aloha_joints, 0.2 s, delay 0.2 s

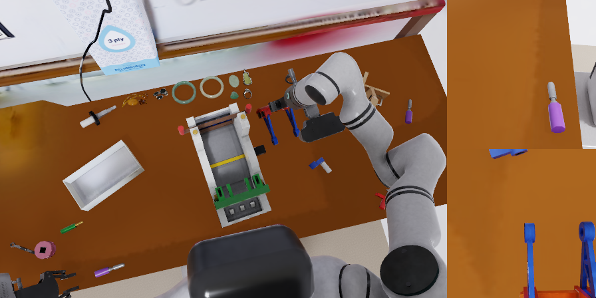R joints 44 96 -98 -84 43 95 204, 423 -218 109, 27 4 -96, -13 99 1, 20. L joints 6 -73 90 34 79 97 -35, 102 407 41, 7 -64 -76, -99 -11 0, 28. Camera 118 7 975, 25 -6 -97, -22 -97 0
[0.097, -1.279, 1.576, 0.591, 1.378, 1.701, -0.614, 0.44, 0.762, 1.670, -1.709, -1.467, 0.742, 1.661, 3.566, 0.31]

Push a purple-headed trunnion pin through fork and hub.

[0.185, -1.313, 1.572, 0.816, 1.373, 1.639, -0.745, 0.45, 0.762, 1.670, -1.709, -1.467, 0.742, 1.661, 3.566, 0.00]
